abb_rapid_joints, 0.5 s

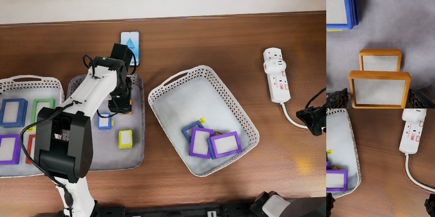R joints -48 77 80 -79 -33 -55, 241 -373 261, 53 23 -82, 24 -96 -11, 88. L joints -16 115 84 -56 0 -104, 369 149 66, 5 -2 -100, 100 -2 5, 57. Camera 16 28 905, 36 -1 -93, -4 -100 -1
T_ROB_R: MoveAbsJ [-47.9,77.3,80.0,-79.4,-33.1,-55.4], vmax, fine, tool0;
T_ROB_R: g_MoveTo 87.6;
T_ROB_L: MoveAbsJ [-15.9,114.8,83.6,-56.2,0.1,-104.0], vmax, fine, tool0;
T_ROB_L: g_MoveTo 56.9;

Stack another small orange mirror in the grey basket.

T_ROB_L: MoveAbsJ [-15.3,114.2,83.2,-55.6,0.2,-104.4], vmax, fine, tool0;
T_ROB_L: g_MoveTo 16.3;
